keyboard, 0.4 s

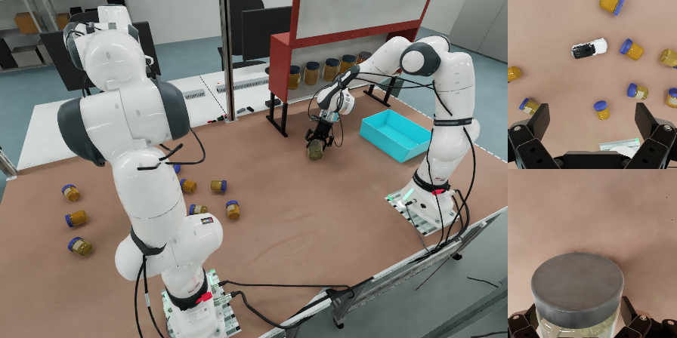R 336 921 1124, -29 90 -34, 96 29 -4, 88. L -420 532 840, -4 100 -7, 98 6 20, 88. Camera 950, 0 69 73, 100 -1 0

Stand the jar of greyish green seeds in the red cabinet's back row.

R> a1 r2 x15
